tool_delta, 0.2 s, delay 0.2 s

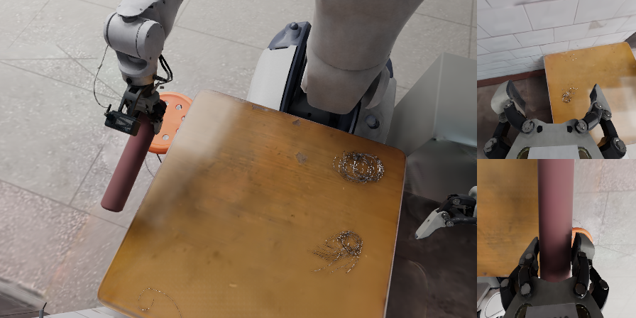R -240 689 385, -13 93 -35, -93 1 36, 60. L 320 457 31, -39 58 -72, -88 0 48, 126. Camera 816, 0 92 39, 100 0 0

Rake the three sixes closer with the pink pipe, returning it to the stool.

R572422516499491498459
